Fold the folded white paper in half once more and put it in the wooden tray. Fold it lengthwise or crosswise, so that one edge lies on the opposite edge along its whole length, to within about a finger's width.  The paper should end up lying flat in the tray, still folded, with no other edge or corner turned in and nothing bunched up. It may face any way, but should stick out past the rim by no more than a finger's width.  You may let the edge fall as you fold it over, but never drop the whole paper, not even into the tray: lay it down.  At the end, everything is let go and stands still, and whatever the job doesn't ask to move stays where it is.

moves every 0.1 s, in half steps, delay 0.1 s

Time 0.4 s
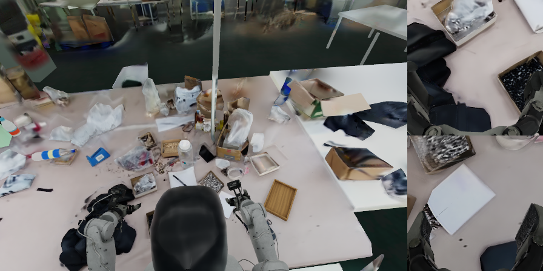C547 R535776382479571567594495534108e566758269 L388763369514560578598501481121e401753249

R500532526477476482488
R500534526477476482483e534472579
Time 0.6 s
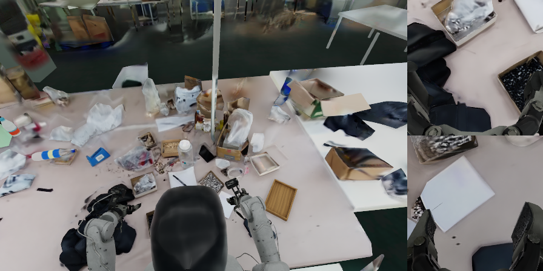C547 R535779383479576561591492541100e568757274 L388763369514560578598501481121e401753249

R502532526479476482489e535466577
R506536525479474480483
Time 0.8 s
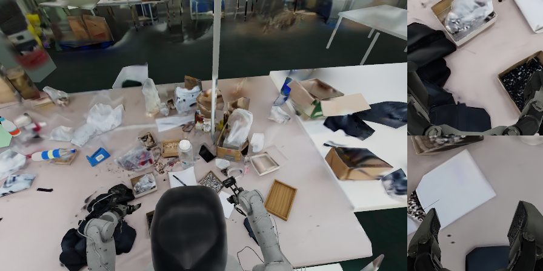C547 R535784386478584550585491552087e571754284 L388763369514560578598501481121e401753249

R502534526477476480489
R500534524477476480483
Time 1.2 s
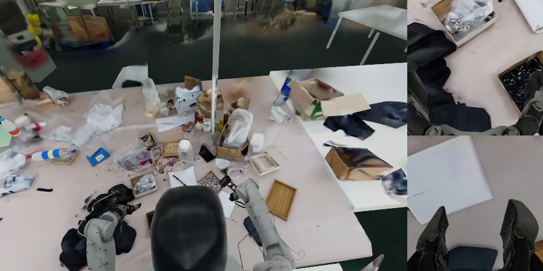C547 R535792390483593531572490569067e571748299 L388763369514560578598501481121e401753249

R510534527477476480489
R504530524479478482483
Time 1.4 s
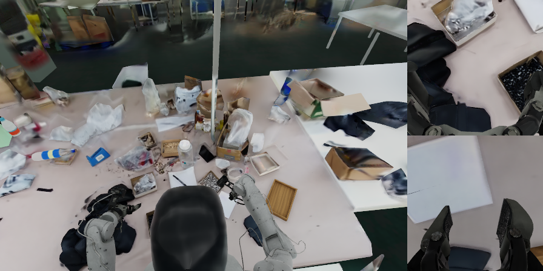C547 R535795392486596524566492574059e572744305 L388763369514560578598501481121e401753249

R497524520483482487488
R497518516487486489493e486458549
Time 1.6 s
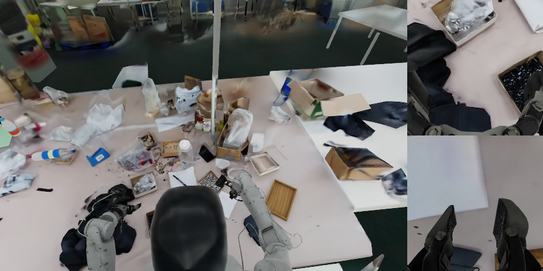C547 R536799394491599513558494581046e568740312 L388763369514560578598501481121e401753249

R499510510492492493500e506462534
R507506511495494492489
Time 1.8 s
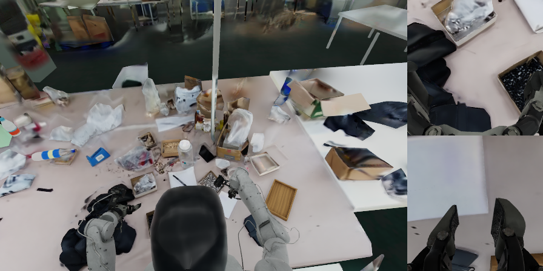C547 R535801395493599509554497584043e566736317 L388763369514560578598501481121e401753249

R507510511494492494490
R497512510492490495494
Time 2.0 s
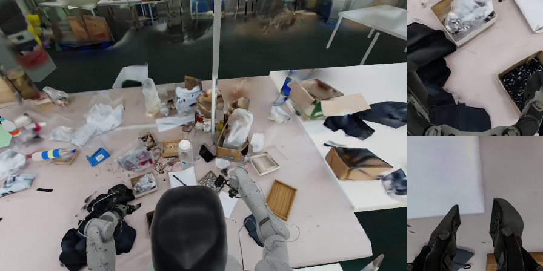C547 R536802396495600506552497585036e566734319 L388763369514560578598501481121e401753249

R497510508492492493500e486468529
R497508508492494493500e486466529
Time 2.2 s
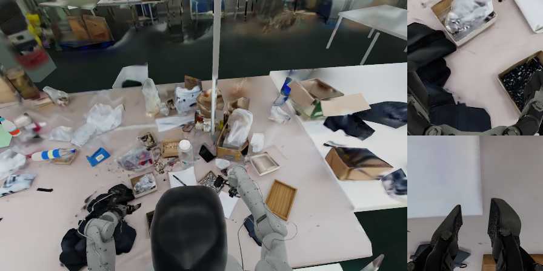C547 R535803397497600503549499587033e564732321 L388763369514560578598501481121e401753249

R507508511495492492500
R501506508496496496500
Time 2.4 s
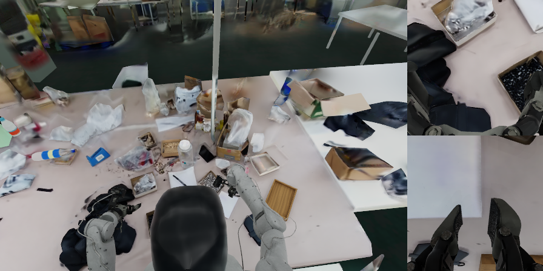C547 R536804397499600501546500589033e562729324 L388763369514560578598501481121e401753249

R496500504
Re506492504
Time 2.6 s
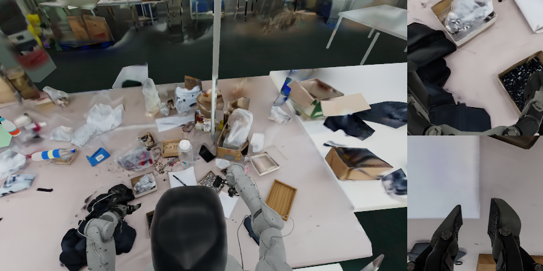C547 R536805398500600499546500589033e560728325 L388763369514560578598501481121e401753249

Re508492503
R506498502
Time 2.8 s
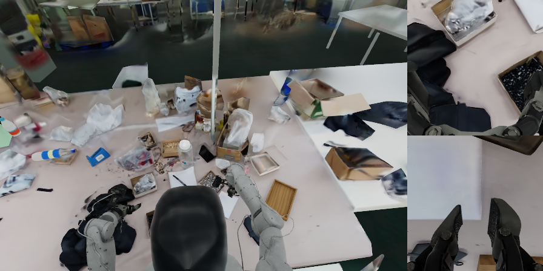C547 R535805398500600499545501589033e560727326 L388763369514560578598501481121e401753249

hold
hold
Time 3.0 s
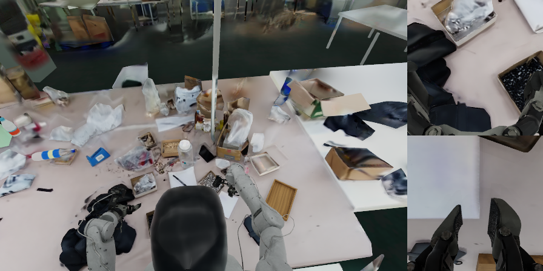C547 R536805398501600499545500589033e561727326 L388763369514560578598501481121e401753249

hold
hold
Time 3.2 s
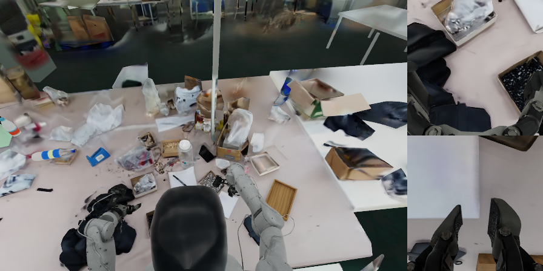C547 R536805398501600499545500589033e561727326 L388763369514560578598501481121e401753249

hold
hold
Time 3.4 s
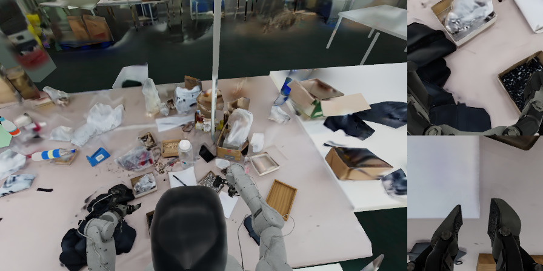C547 R536805398501600499546500589033e561727326 L388763369514560578598501481121e401753249

hold
R500506502500498500500
R500512504500496500500
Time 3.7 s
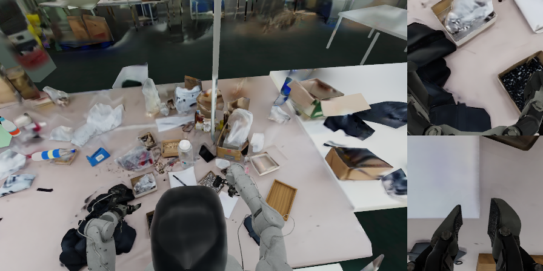C547 R536805398500600500545500589033e561727326 L388763369514560578598501481121e401753249

R500510502
R498508500500496500500
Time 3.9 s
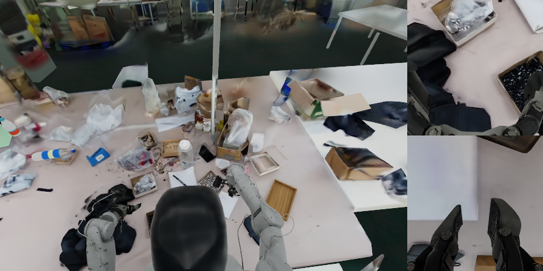C547 R536806399501600500544500590033e560727326 L388763369514560578598501481121e401753249

R498512502e501486508
R498512500500496500500e501484508
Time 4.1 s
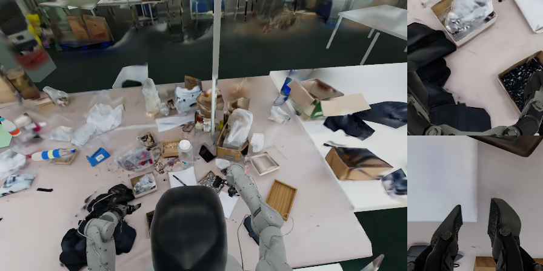C547 R535807399500600500543500590033e560726326 L388763369514560578598501481121e401753249

R510508503
R506512500
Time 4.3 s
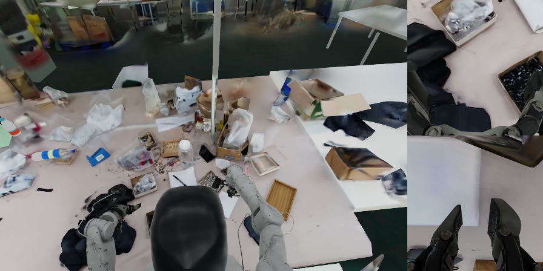C547 R535808399500600500542500591033e560725327 L388763369514560578598501481121e401753249

R502510498
R498510498
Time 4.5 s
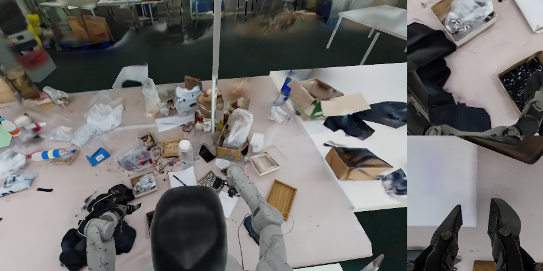C547 R536808399500600500542500591033e560725327 L388763369514560578598501481121e401753249

R500500500
R500500500
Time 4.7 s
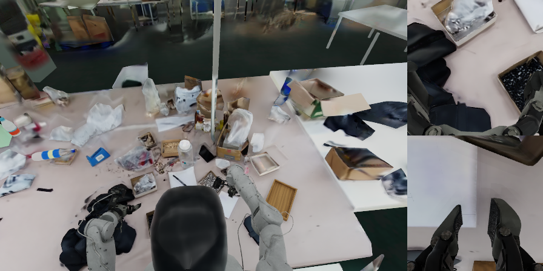C547 R536809399500600500542500591033e560725327 L388763369514560578598501481121e401753249

hold
hold
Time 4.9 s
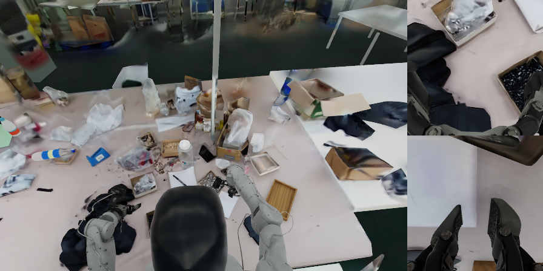C547 R536808399500600500542500591033e560725327 L388763369514560578598501481121e401753249

R500502498500500500467
R500502498500500500467
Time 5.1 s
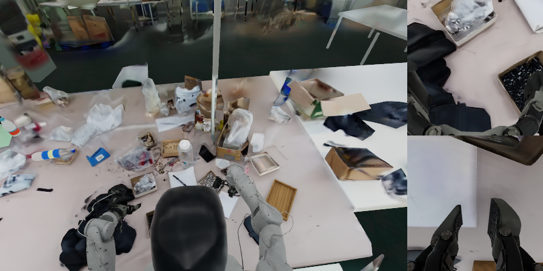C547 R536808399500600500542500591026e560725327 L388763369514560578598501481121e401753249

R500502498500500500481
R500502498500500500493
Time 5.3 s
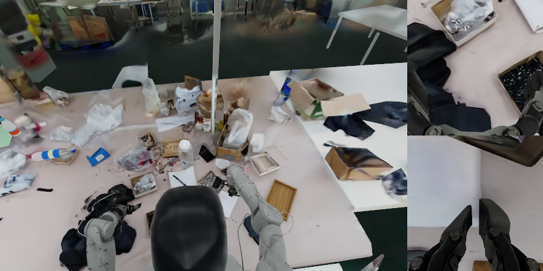C547 R536809399500600500542500591008e560725327 L388763369514560578598501481121e401753249

R500502500500500500493
R500500500500500500493
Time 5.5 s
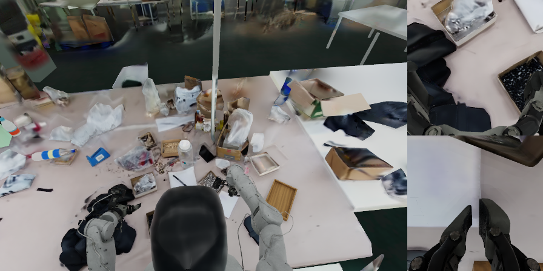C547 R536809399500600500542500591008e560725327 L388763369514560578598501481121e401753249

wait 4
R515496513504500498493
R532492526506500498493
R551492538508500497493
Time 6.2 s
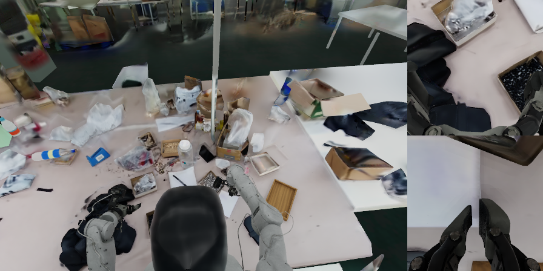C547 R537808401500600502542498591008e560724328 L388763369514560578598501481121e401753249

R559492544510502497493
R542494531508502499493
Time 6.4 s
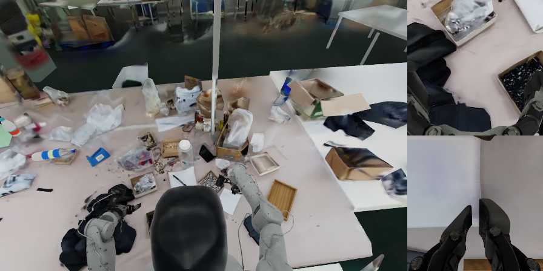C547 R542808405501600505542495591008e560723328 L388763369514560578598501481121e401753249

R519478515
R505462508
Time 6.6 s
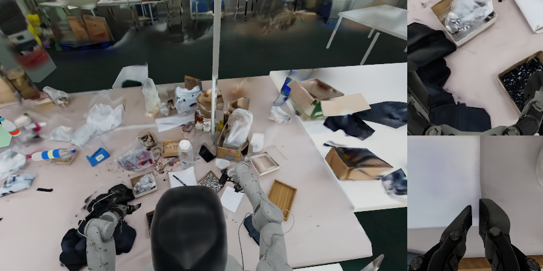C547 R546808407502600507542492590008e560722329 L388763369514560578598501481121e401753249

R500436504
R494420498
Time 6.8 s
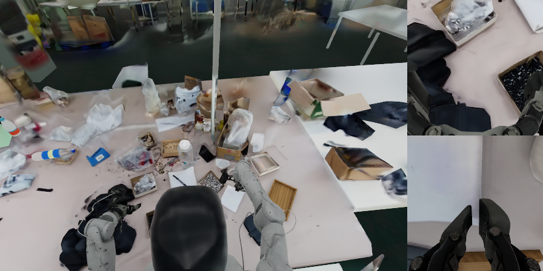C547 R547803407503600507542493590008e563721329 L388763369514560578598501481121e401753249

R483422479500498502493e557476492
R475432460e559474488
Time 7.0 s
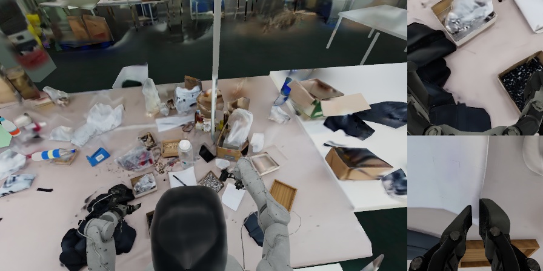C547 R546795406502600506543493590008e568719328 L388763369514560578598501481121e401753249

R478464446496498498493
R472490440494498502493
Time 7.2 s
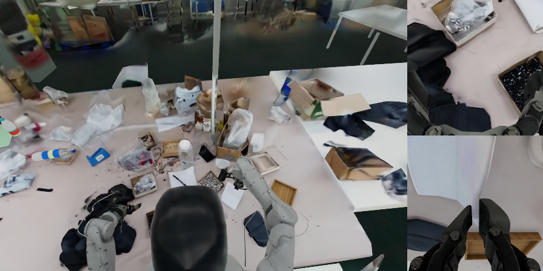C547 R543789401502600506543494590008e573717326 L388763369514560578598501481121e401753249

R477502452494498502493
R481516457496498502493e523488494
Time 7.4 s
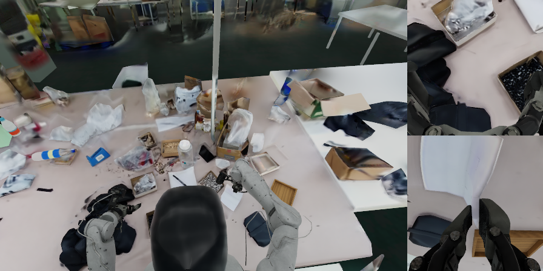C547 R540789395501600503542497591008e577718325 L388763369514560578598501481121e401753249

R475528450496500502493e523486494
R487524459
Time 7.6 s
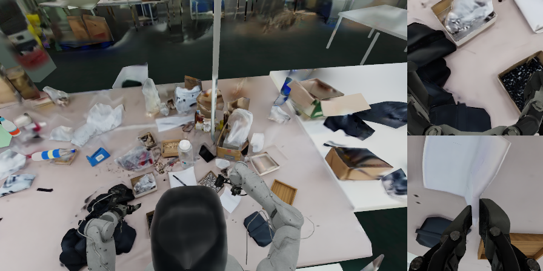C547 R538791390500600502543499590008e579717324 L388763369514560578598501481121e401753249

R484534467498498500493
R484550465
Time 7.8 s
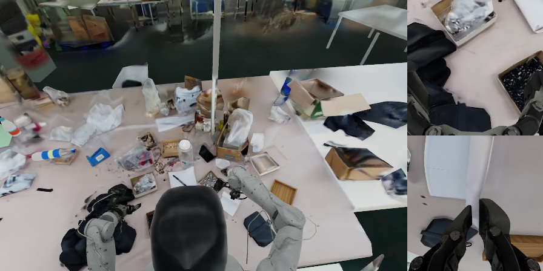C547 R536793387500600501542499591008e580717323 L388763369514560578598501481121e401753249

R490538471e504494500
R492522477498500500519e506482504
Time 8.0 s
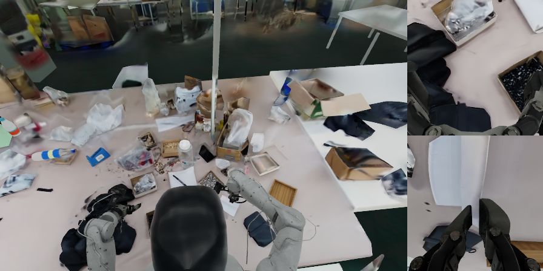C547 R534798383500600500542500591008e580718322 L388763369514560578598501481121e401753249

R495510486500500498519
R488508473500498500520
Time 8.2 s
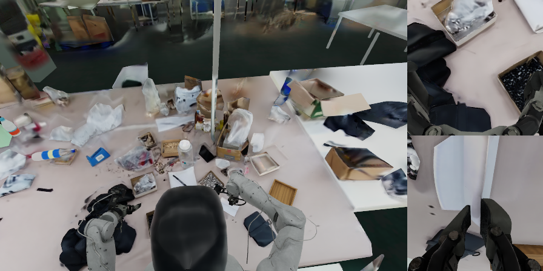C547 R534800381500600500542500591017e581717322 L388763369514560578598501481121e401753249

R482506467500498500509
R486478471
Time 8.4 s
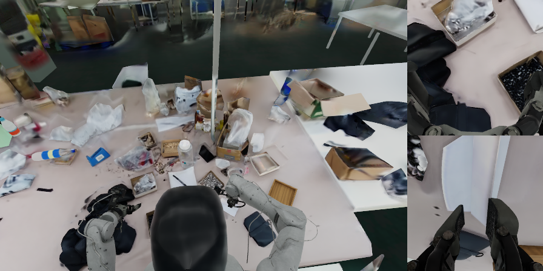C547 R532801378500600500542500591029e582717322 L388763369514560578598501481121e401753249

R491450479e520462503
R502458496502484502500e520456505
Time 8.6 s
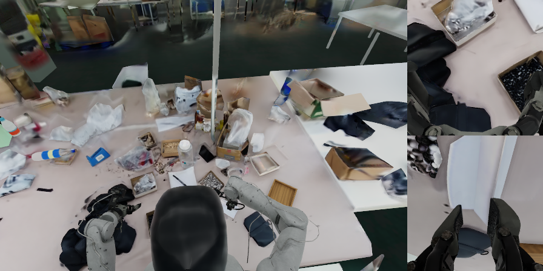C547 R531798374501600498542501591032e583716321 L388763369514560578598501481121e401753249

R516480507504468500500
R520494503502464498500
